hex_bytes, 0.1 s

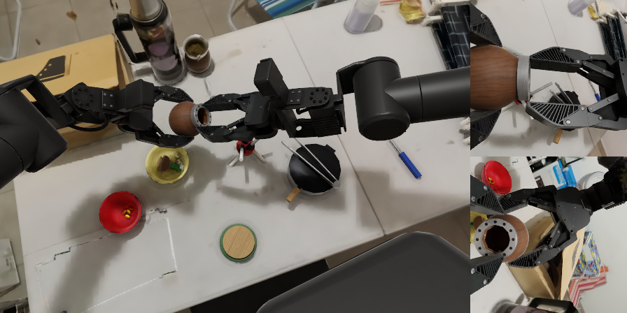R -62 611 290, -88 44 15, 22 11 97, 55. L -98 649 298, 72 67 17, 3 21 -98, 80. Camera 862, 0 95 31, 100 0 0

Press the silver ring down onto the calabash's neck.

7FA7FC813800800800E057FA801801800800800A50
